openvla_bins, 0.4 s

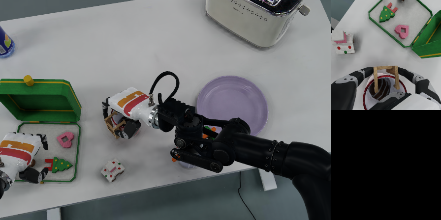R -137 36 903, -53 49 69, -59 -80 11, 39, tips -8 101 205, -9 163 210, -16 119 145, -37 124 145, -55 128 144. L -299 120 870, 20 36 91, 2 -93 37, 48, tips -16 110 186, -12 185 187, 1 134 131, 21 141 129, 39 150 128. Camera 948, 0 -37 -93

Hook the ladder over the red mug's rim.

128 128 128 129 129 128 134 128 126 128 128 130 129 128 128 128 128 128 128 128 128 128 128 128 128 128 128 128 123 128 128 128 128 128 128 128 128 128 128 128 128 128 128 128
